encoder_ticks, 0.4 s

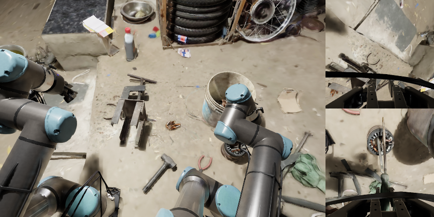R joints 60 -123 133 -115 -123 75, 261 -448 274, -9 -58 -81, 95 -30 11, 23. L joints 73 -126 111 -103 -82 38, 377 342 437, 49 -1 -87, 70 60 39, 30. Camera -88 -15 989, 56 -1 -83, -1 -100 1
2728,649,3558,741,649,2896,23,2877,612,3312,871,1113,2479,30

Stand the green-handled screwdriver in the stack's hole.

2681,756,3538,628,560,2778,0,2877,612,3312,871,1113,2479,29
